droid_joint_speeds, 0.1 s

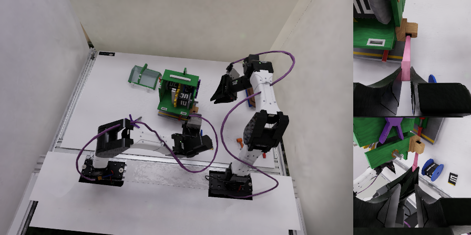R joints -2 105 102 -81 -45 3, 320 -188 224, 7 71 -71, 0 -71 -71, 27. L joints -79 114 73 -4 -68 -44, 237 -100 114, 96 -7 -26, -6 -100 1, 15. Camera -161 -50 922, 47 3 -88, 10 -99 2

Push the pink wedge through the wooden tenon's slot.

[0.00, 0.00, 0.00, 0.00, 0.00, 0.00, 0.69, 0.03, 0.02, 0.02, 0.06, 0.02, 0.06, 1.00]
